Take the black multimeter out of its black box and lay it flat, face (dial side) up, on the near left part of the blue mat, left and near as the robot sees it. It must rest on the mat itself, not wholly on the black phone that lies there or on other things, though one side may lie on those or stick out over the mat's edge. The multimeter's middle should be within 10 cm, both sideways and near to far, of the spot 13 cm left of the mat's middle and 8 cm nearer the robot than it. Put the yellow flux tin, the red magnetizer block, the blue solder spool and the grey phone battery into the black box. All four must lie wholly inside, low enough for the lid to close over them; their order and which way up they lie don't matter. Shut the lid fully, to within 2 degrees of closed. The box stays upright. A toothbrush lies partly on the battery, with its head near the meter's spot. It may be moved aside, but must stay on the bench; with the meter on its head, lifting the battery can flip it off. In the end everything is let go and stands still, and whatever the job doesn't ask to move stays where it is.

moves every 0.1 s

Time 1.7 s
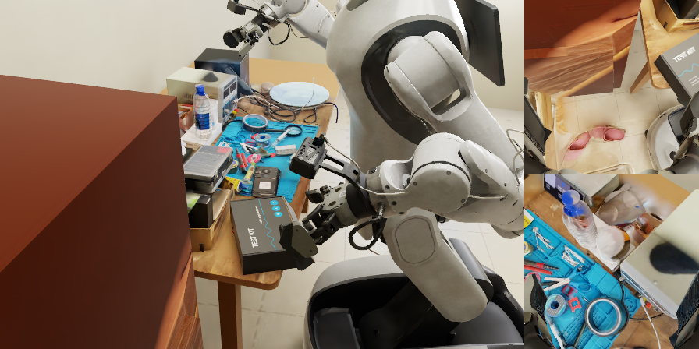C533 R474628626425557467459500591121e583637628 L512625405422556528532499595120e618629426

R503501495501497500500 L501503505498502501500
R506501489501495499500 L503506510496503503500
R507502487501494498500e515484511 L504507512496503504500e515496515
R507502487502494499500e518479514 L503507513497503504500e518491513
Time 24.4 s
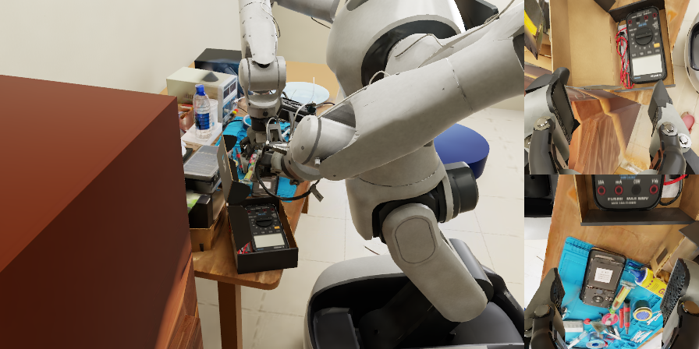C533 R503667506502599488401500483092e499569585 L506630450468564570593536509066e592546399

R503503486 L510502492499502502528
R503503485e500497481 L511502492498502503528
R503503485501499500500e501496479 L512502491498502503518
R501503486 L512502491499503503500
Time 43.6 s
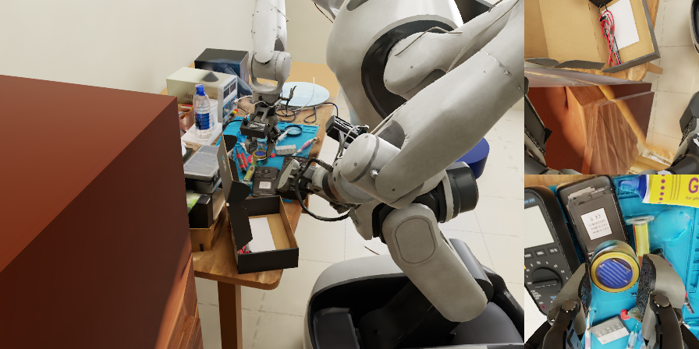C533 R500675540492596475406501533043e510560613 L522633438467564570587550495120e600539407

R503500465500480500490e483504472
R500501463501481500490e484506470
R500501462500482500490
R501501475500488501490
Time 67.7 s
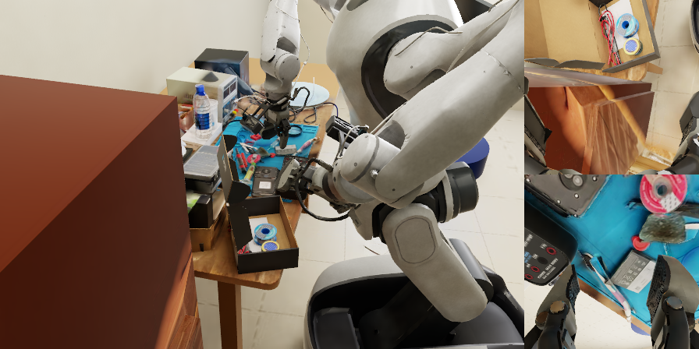C533 R512682571497600498444500583065e523570634 L522633438467564570587550495120e600539407

R514506521500519498500
R513505521500519499500
R508503512500511499500
R507503511500510499500
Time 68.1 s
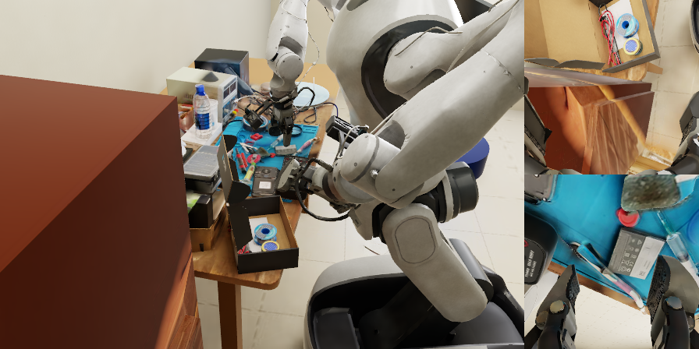C533 R516684578499600499463501593065e532574641 L522633438467564570587550495120e600539407

R506503513500512500500
R507504513500512499500
R504502507500507499500e508500504
R503501506500506500500
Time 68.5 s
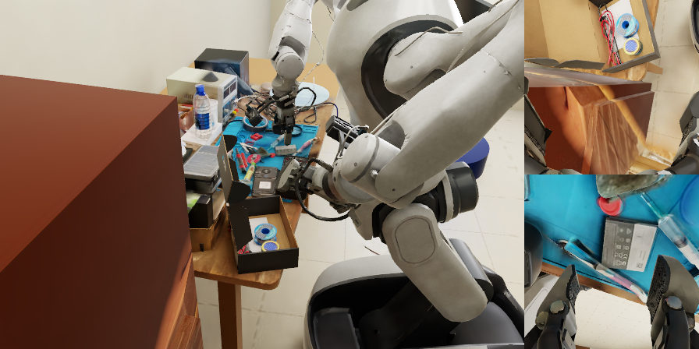C533 R518685582499600499476501597065e538576644 L522633438467564570587550495120e600539407

R503502508501505500500
R504502507500505500500
R503502506500505500500
R503501505500505500500
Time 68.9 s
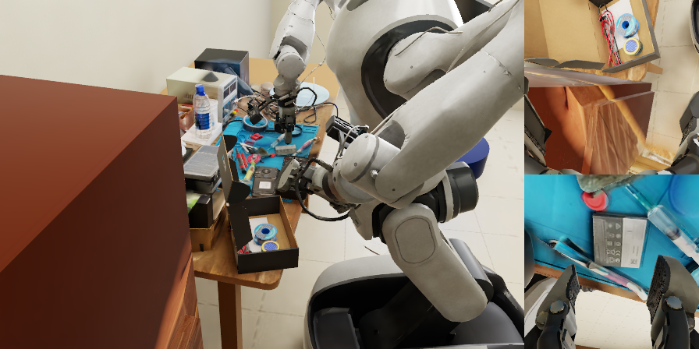C533 R519685585499600499483500598065e542577646 L522633438467564570587550495120e600539407

R503501505500504500500e503497501
R503501504500504500500e502495500
R502501505501503500500
R502501503
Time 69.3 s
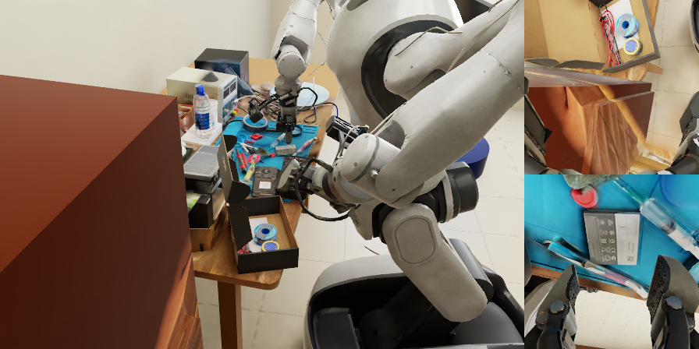C533 R520685586499600500488500599065e543576647 L522633438467564570587550495120e600539407

hold
hold
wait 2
R501509500
R501518500
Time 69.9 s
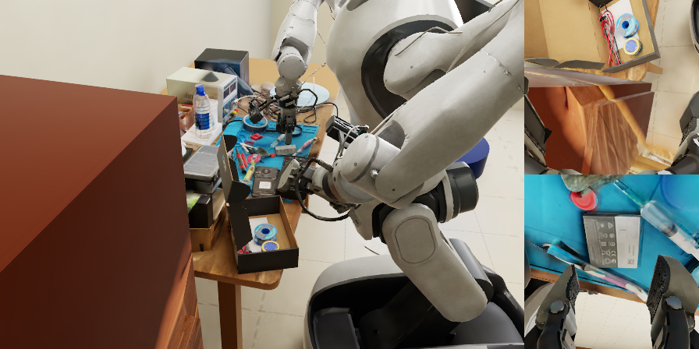C533 R519687586498600500488500599065e542577646 L522633438467564570587550495120e600539407

R505522501500499499500
R506521500
R504517500e484502493
R503514500e484500493
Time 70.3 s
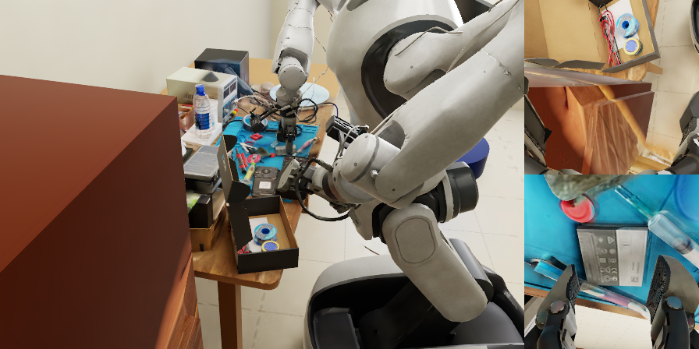C533 R520695586498600499488500599065e538580645 L522633438467564570587550495120e600539407

R502509501
R502505501
R501502500500499499470
R501502500500499499470
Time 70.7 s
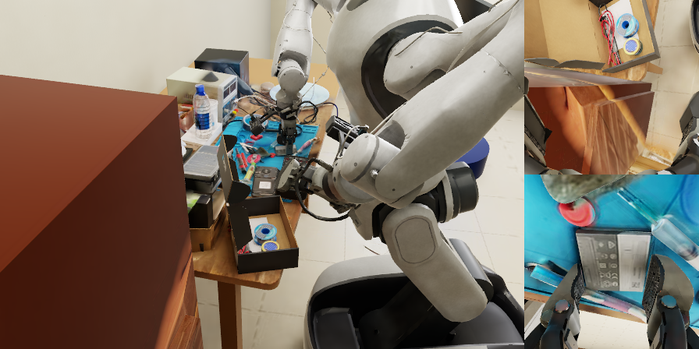C533 R521696586499600499487500599055e535580644 L522633438467564570587550495120e600539407

R501502502500500499480
R501502502500500500483
R501502502500500500483
R501502502500500500483
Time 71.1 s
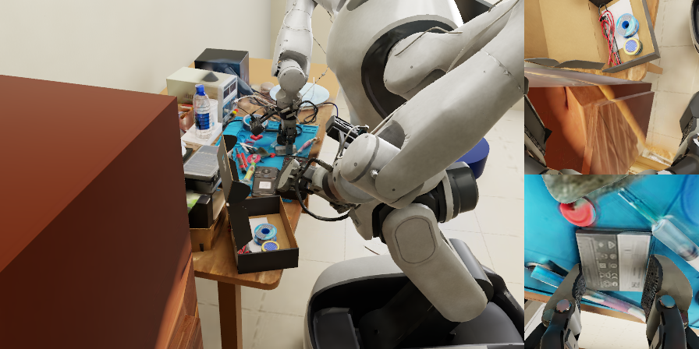C533 R521696586499600499486501599053e535579644 L522633438467564570587550495120e600539407

R499502502
R497501503
R494492504e498488497
R492483504e501481498
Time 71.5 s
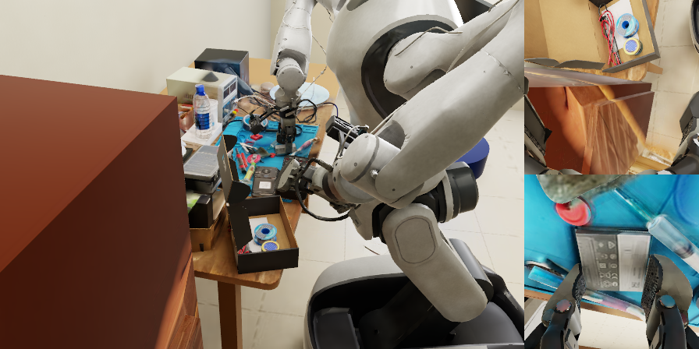C533 R520694587500600499487501599053e536577643 L522633438467564570587550495120e600539407

R490474503
R491469501
R492480500
R494493499
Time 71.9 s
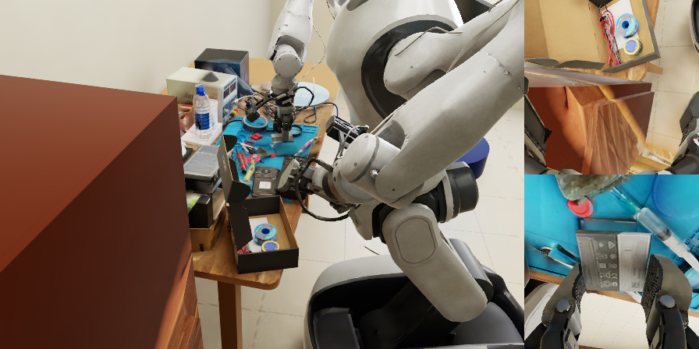C533 R517685587499600499487500599053e539570644 L522633438467564570587550495120e600539407

hold
hold
hold
hold
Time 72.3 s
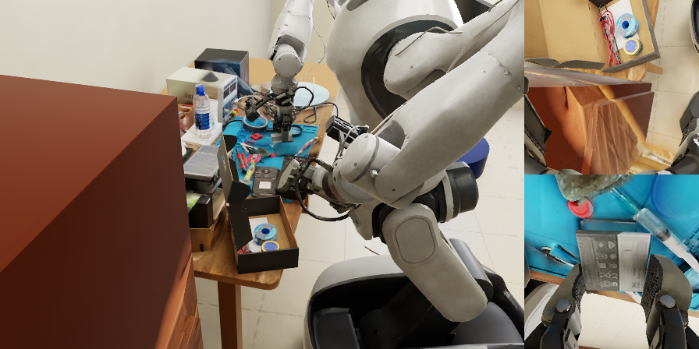C533 R517685587499600499487500599053e538570643 L522633438467564570587550495120e600539407

R497499494500494499490
R493498487500488499490
R489497483501483500490
R488497481501481501490
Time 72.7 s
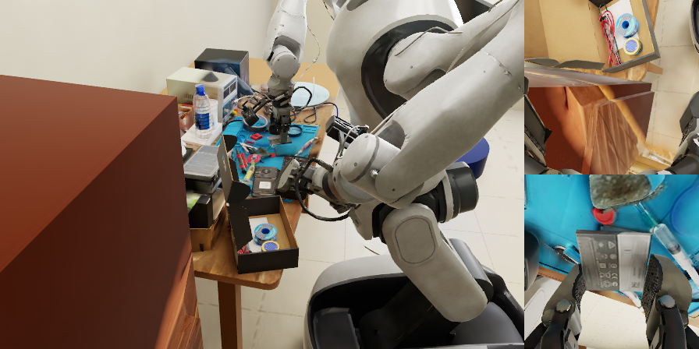C533 R514684582500600499470501595053e531567638 L522633438467564570587550495120e600539407

R487497481501480501490
R488497481501480500490
R487497481501480500490
R487497480501480500490
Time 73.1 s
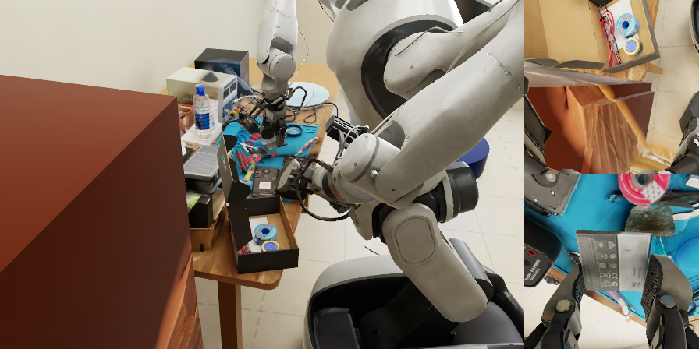C533 R510683574500600499447501585053e521563630 L522633438467564570587550495120e600539407

R487497480501480500490
R487496480500480501490
R487496480500481501490
R487497480501481500490
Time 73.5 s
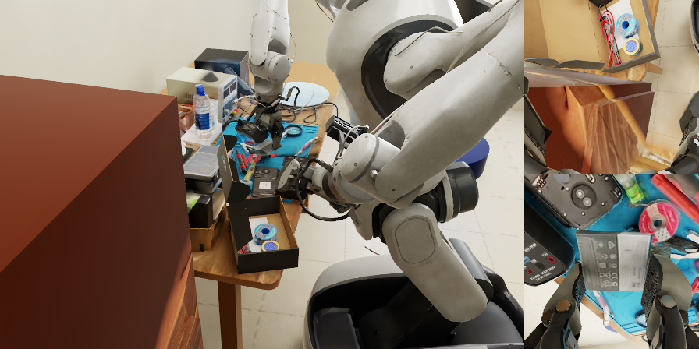C533 R505681565500600499423501564053e514559619 L522633438467564570587550495120e600539407

R486497479501480500490
R486497479500480501490
R488497477500481501490
R490497474501481500490
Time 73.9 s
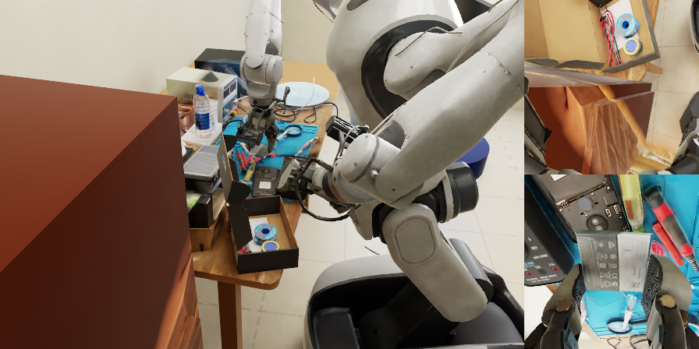C533 R500680556501600499409501541053e509557609 L522633438467564570587550495120e600539407

R493498468501482500490
R495499464500483501490
R498500473500487501490
R500500473500489500490
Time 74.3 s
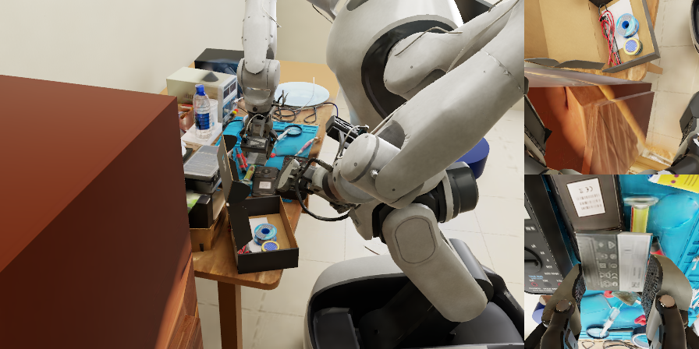C533 R499679544500600499402500521053e505557598 L522633438467564570587550495120e600539407

R501500467500488500490e491509477
R502500461500487500490e490510473
R503501476500492500490
R502501476500492500490
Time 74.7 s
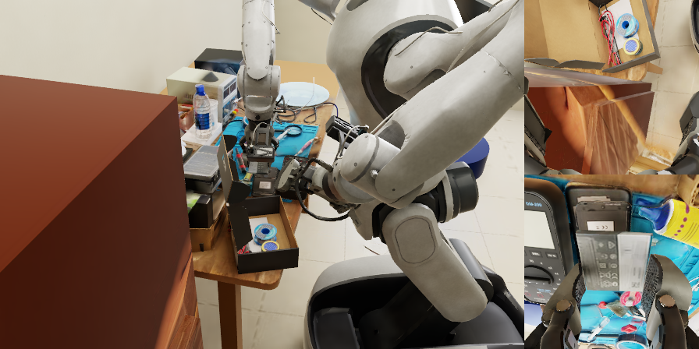C533 R500679533500600500400500507053e502560589 L522633438467564570587550495120e600539407

R502501469500490500490
R502500461500487500490
R502501475500491500490
R502501474500494500490
